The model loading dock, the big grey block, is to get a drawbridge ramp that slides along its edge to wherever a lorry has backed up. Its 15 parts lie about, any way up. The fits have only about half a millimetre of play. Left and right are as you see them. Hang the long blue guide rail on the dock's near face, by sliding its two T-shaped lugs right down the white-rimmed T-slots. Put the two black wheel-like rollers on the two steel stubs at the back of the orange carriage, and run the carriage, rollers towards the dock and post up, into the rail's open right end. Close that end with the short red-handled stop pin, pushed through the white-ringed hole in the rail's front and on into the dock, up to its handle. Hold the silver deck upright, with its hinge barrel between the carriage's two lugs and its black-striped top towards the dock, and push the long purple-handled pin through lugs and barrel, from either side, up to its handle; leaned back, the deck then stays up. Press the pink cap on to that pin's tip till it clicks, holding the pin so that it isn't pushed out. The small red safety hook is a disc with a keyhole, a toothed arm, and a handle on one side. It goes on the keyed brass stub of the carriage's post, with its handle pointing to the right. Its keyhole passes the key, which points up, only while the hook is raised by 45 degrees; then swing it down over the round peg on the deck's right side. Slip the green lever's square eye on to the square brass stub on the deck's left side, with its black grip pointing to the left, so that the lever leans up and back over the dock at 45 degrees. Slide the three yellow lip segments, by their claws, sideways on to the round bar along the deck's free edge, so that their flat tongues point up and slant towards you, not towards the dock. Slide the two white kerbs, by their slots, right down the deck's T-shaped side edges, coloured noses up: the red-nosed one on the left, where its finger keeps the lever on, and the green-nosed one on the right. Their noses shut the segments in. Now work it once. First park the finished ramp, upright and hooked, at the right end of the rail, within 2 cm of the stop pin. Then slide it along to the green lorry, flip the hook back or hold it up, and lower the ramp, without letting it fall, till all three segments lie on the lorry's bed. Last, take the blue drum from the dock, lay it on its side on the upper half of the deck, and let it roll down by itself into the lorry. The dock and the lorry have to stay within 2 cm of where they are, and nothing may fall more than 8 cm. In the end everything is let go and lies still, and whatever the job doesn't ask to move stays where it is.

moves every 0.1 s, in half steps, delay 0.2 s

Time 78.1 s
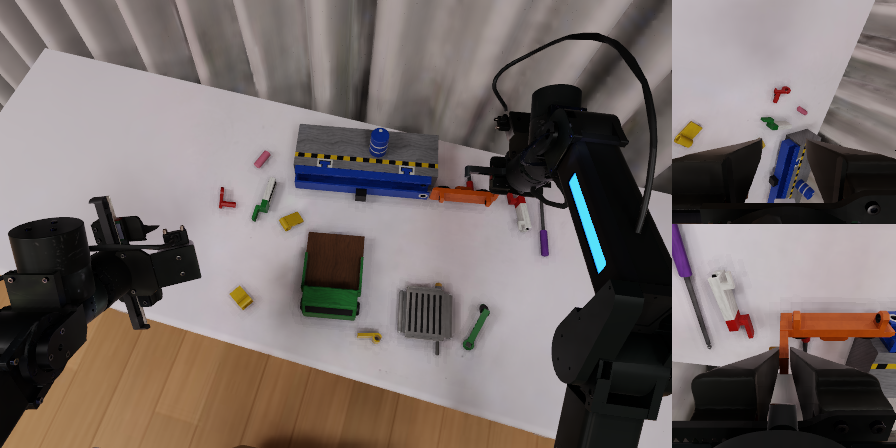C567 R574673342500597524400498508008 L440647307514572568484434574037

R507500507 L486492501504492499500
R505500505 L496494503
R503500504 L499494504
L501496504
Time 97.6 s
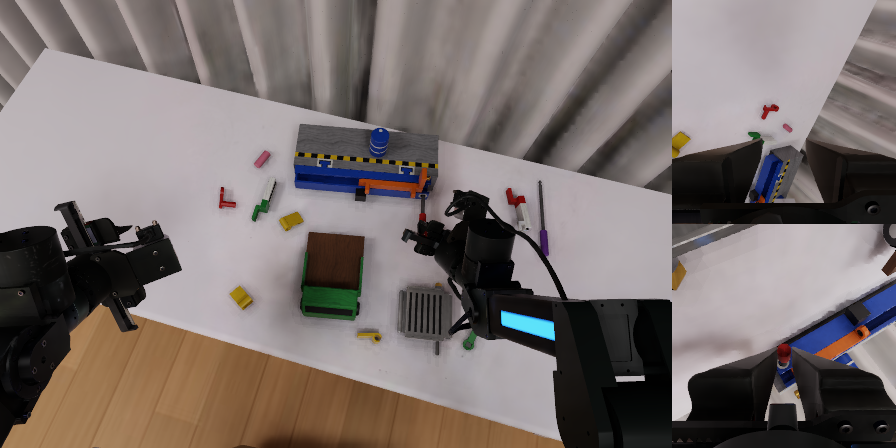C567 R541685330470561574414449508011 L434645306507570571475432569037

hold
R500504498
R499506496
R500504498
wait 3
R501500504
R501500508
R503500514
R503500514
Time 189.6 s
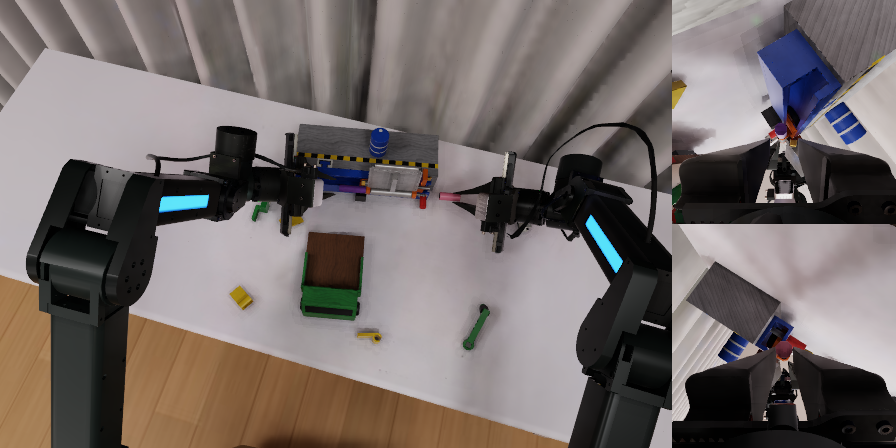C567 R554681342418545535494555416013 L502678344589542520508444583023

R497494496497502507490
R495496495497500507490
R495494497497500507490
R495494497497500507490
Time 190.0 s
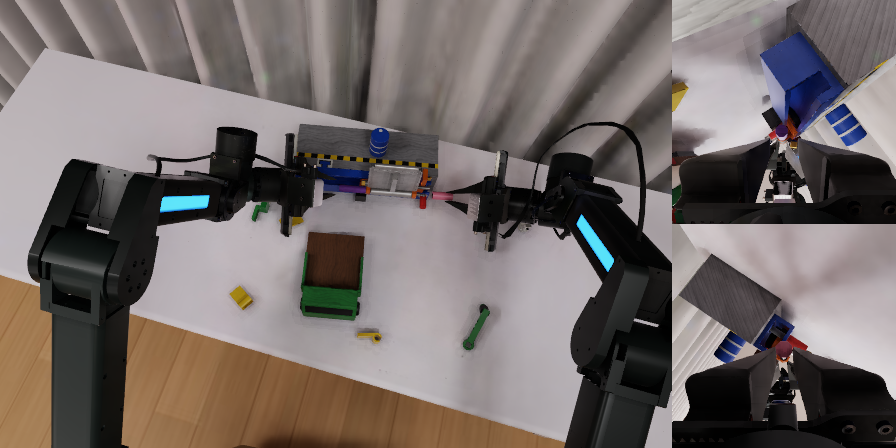C567 R552681342418545535495555417013 L502678344589542520508445583023

R498498498
hold
hold
hold
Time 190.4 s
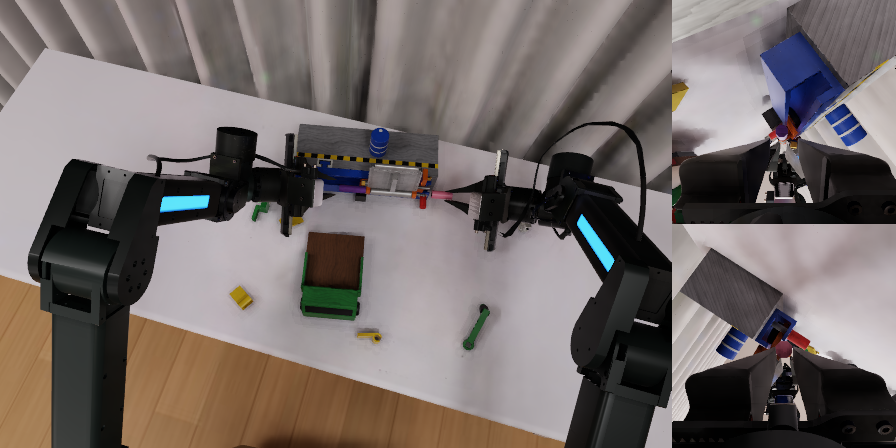C567 R552680342416543534493555416013 L502678344589542520508445583023

hold
L510508500
L516512501500502498500
L514510501
L514504501
L515502503
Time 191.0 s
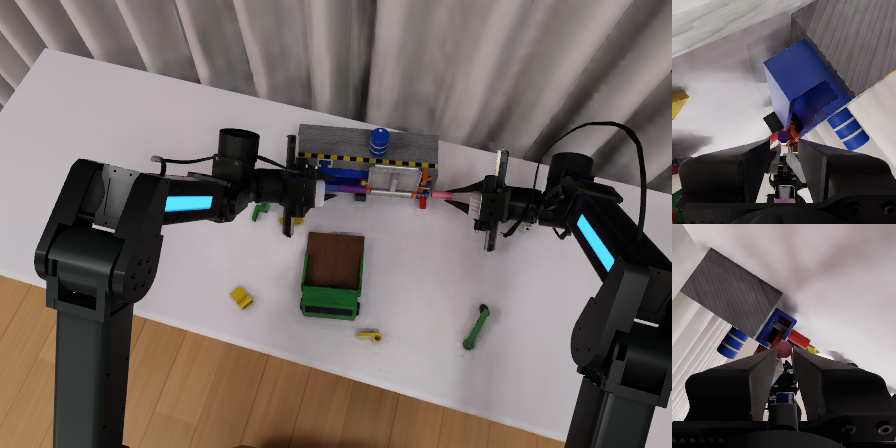C567 R552680342416542534493554416013 L503680344589542520507445583023

L514504501
L514504501
L511504504
L511504504
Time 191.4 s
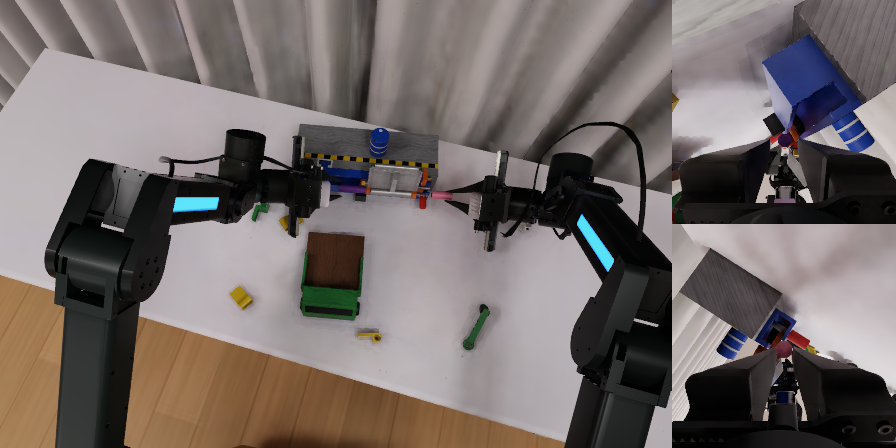C567 R552680342416542534493554416013 L506681345589541519508445583023

L511506504
L509504502502500502477
L504502501502500502477
L502500502500498502489
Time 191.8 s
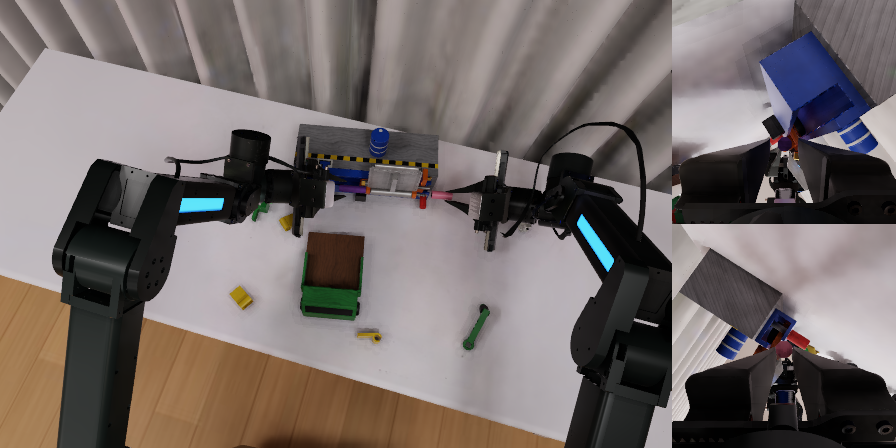C567 R552680342416542534493554416013 L507681345589541519508445583017

L502502500500500502489
L502502500500500502489
L502502500
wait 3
R496500499
R491502498
R489502496
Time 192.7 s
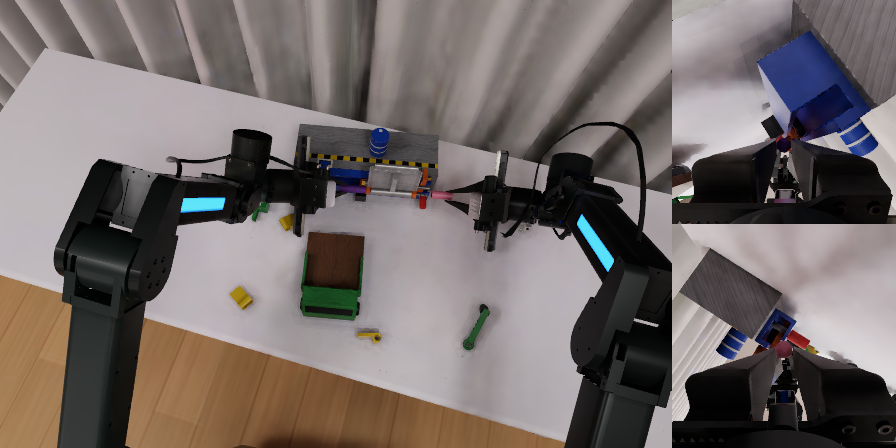C567 R552680342416542534493554416013 L508681345589541519508445583012

R487496498502500498490
R492492501
R497492505
R501496504
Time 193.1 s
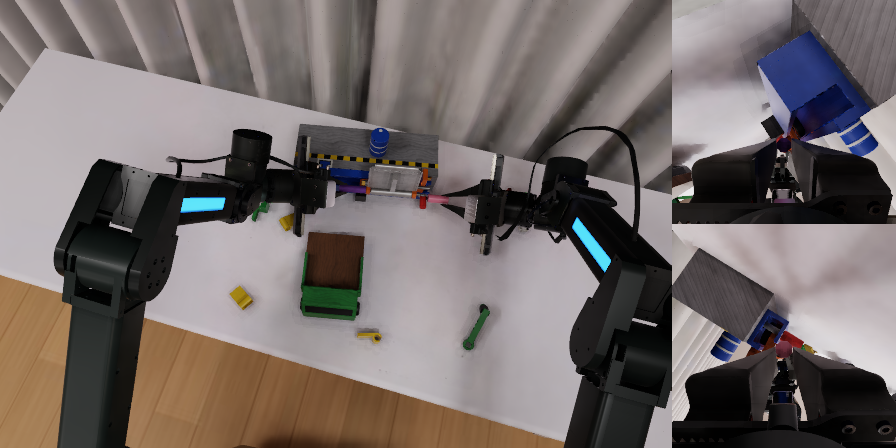C567 R550682341416542534493553416013 L508681345589541519508445583012

R500496502
R500496502
R500496502
hold
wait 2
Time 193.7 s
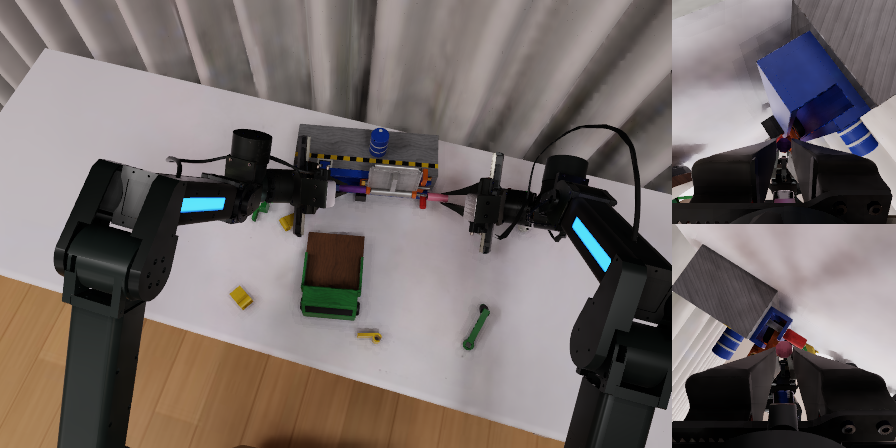C567 R550681341416542534493554416013 L508681345589541519508445583012

hold
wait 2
R496500501
R492500501500502500490
R490500502
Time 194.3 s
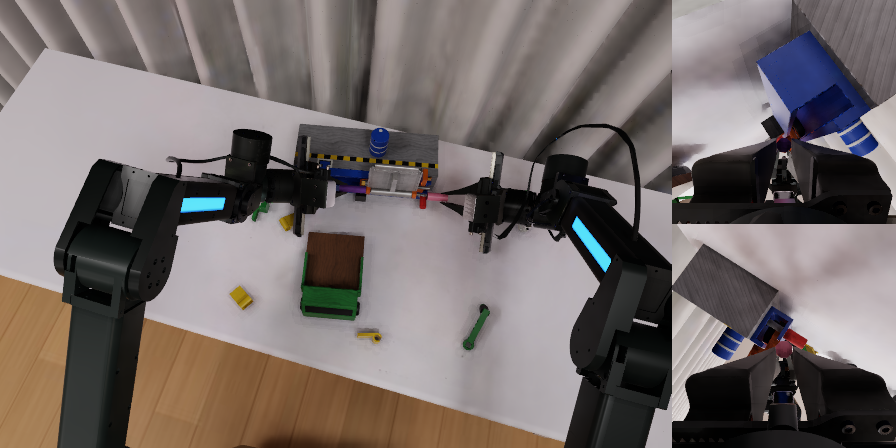C567 R550681341416543534493554416013 L508681345589541519508445583012

R489498504
R491498504
R492500501
R492502499
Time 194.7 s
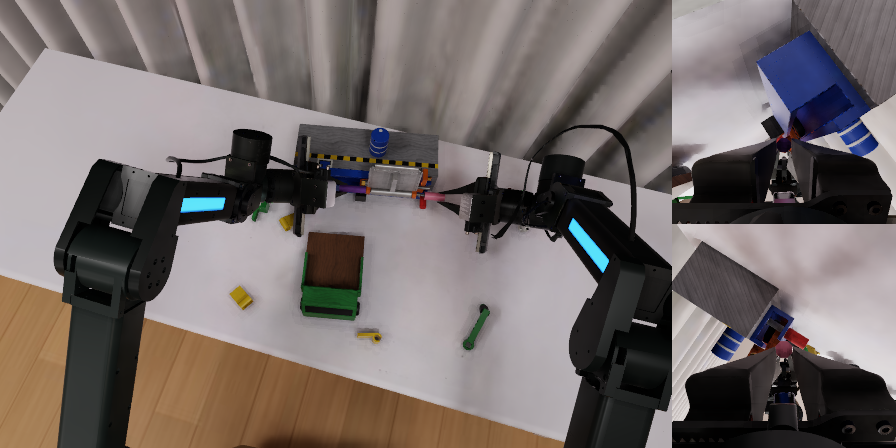C567 R548681342417543535492554416013 L508681345589541519508445583012

R492502499
R496502501
hold
hold
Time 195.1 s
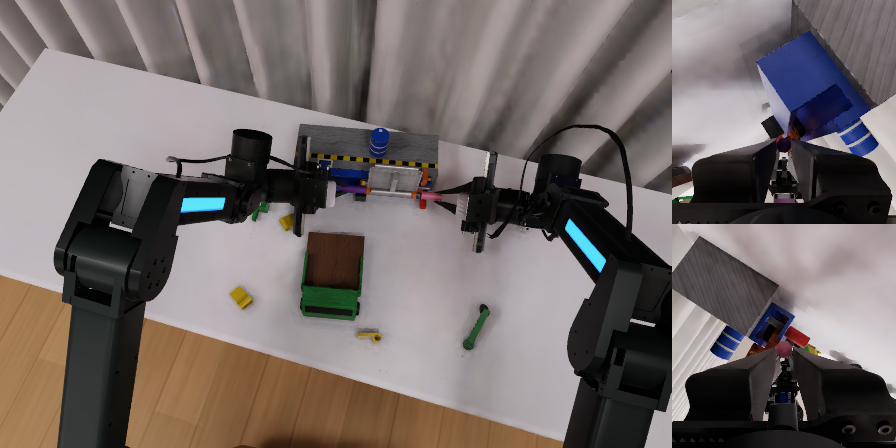C567 R547680342417543535492554416013 L508681345589541519508445583012

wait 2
R487500498 L511496492500502498490
R477496496500496502490 L520492486499506496490
R471494495501494506490 L527488481501510494490
R462492493499492508490 L534486475501514492490
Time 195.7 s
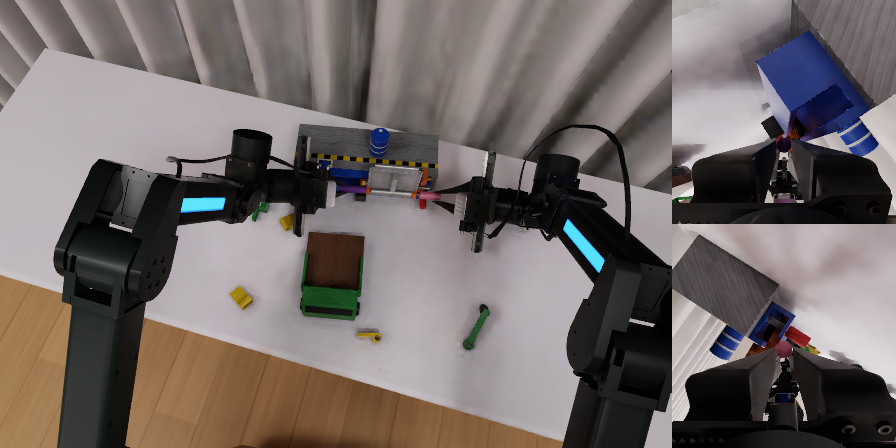C567 R546680342417543536492554416013 L508681345589541519508444583012

R457490490500490510490 L539484470501516492490
R455488488500488512490 L546482465500518490490
R449486487500488512490 L548480463500520488490
R444484486501486514490 L552478460500520488490
